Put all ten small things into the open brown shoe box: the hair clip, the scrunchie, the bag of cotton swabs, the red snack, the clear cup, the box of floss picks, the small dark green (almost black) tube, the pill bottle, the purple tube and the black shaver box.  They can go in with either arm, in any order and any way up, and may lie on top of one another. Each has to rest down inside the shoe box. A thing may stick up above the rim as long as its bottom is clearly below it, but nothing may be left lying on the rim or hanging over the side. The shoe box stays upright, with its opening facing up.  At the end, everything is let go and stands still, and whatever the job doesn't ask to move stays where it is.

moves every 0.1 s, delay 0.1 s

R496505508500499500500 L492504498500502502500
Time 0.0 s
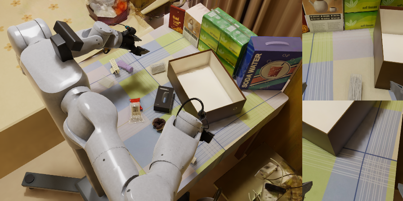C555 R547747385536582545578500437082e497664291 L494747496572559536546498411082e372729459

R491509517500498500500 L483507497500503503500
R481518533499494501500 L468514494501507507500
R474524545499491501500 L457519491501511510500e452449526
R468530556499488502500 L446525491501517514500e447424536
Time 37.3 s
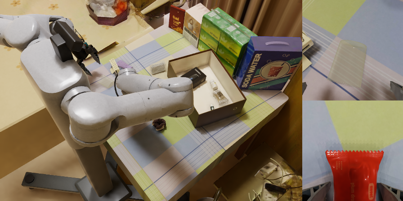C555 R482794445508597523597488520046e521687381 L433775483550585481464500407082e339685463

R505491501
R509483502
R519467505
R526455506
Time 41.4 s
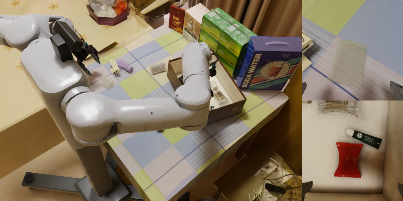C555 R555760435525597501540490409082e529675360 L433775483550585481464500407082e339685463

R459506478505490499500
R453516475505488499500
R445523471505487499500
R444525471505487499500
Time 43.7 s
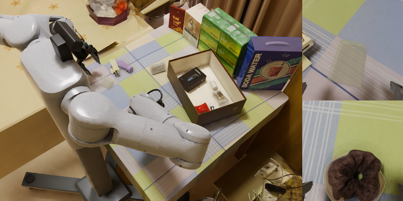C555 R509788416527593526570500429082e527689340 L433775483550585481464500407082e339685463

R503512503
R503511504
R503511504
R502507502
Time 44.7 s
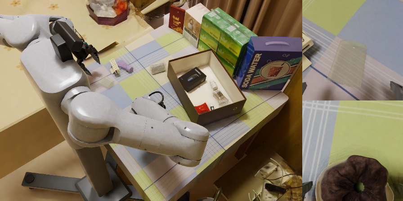C555 R510793417527593526570500429082e527691342 L433775483550585481464500407082e339685463

R500500500500500500460
R500501499500500500460
R500500500500499500460
R500500499500500500460
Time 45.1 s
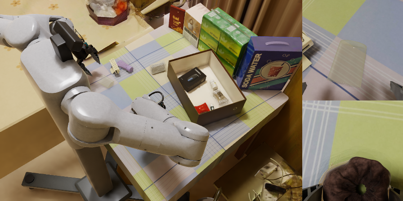C555 R510793417526593527570500429051e527691342 L433775483550585481464500407082e339685463

R501500499500500500460
R501492499
R501483499
R501467500
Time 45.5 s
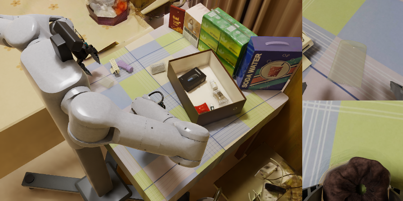C555 R510790417526593526571500429051e527689341 L433775483550585481464500407082e339685463

R502454501
R507444504
R511440506
R521448511501502498490
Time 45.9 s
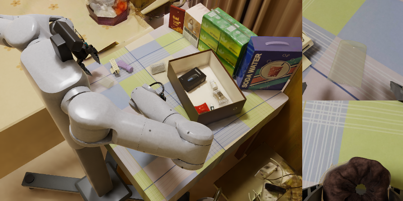C555 R510771417525593525571500429051e528682337 L433775483550585481464500407082e339685463

R528457514501502498490
R541470519501503498490e500489497
R552478523501503498490e501493502
R558488526501504499490
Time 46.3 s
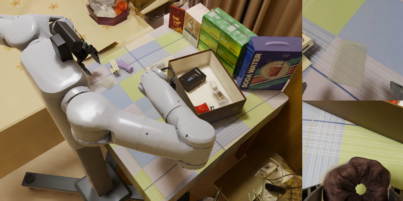C555 R525759423527593525568500427051e528676336 L433775483550585481464500407082e339685463

R560492528501504500490
R562493529500505499490
R562493529500505499490
R560494530501504499490
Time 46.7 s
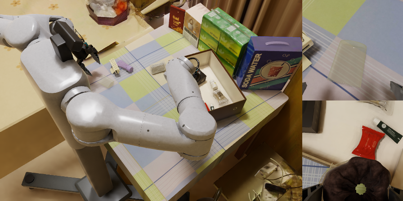C555 R549757434528593523564500423050e529675344 L433775483550585481464500407082e339685463

R560494529501504499490
R558496529500503499490
R556499529500503500490
R545510524500503500490
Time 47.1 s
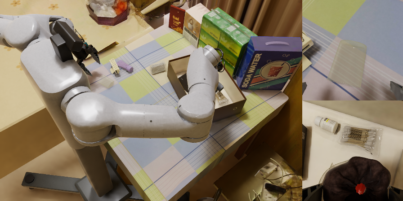C555 R573755445529593523561500420050e529676358 L433775483550585481464500407082e339685463

R536519519
R522534513499501500490
R516544509
R505549504
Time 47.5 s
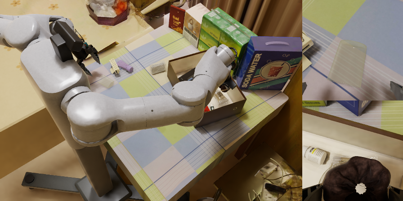C555 R585766451531592523559500419050e526682372 L433775483550585481464500407082e339685463

R500548501
R498536500
R497524499
R499510500
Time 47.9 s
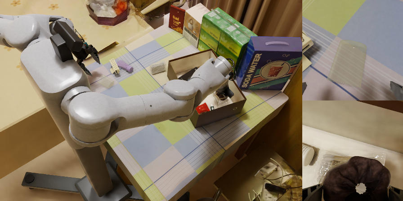C555 R585781451531593522559500419050e521690379 L433775483550585481464500407082e339685463

R499504500
hold
hold
hold
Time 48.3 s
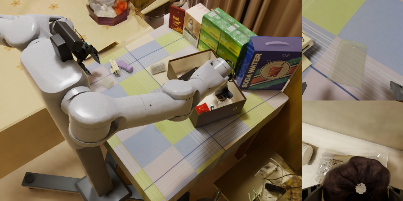C555 R585782451530593522559500419050e520691380 L433775483550585481464500407082e340685465

R500499500500501500524 L503509500500504500500
R500498500500501500524 L506518501500508500500
R500490500500500500520 L510527501500513501500
R501483500 L513531501500517501500
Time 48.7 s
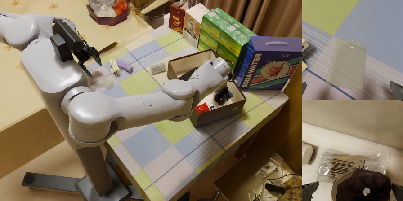C555 R584781451530593521558499419073e522689379 L435781482548584476455500411082e345683472

R503465496 L510526500501511501500
R502453493 L505520500502504502500e519502518
R504452482 L504515495e499525494
R503458473500500501500 L512511496
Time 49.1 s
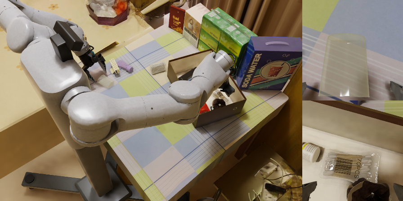C555 R584766449530593521559500419073e526683369 L437791481543585471446499416082e355682483

R502472455 L513509499
R502480445500500501500 L510511497
R501490433498501502500 L507506498
R500495428498501503500 L503502500
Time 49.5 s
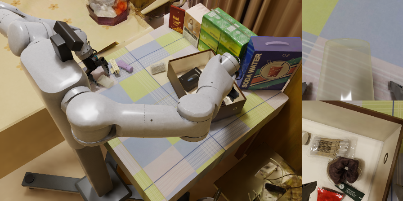C555 R583759429527594520559500419073e529676349 L441794480545585471446500416082e354691480

R499498427498501503500
R499498426498501503500
R498497427498501503500e485489447
R498498427498501503500e482490450
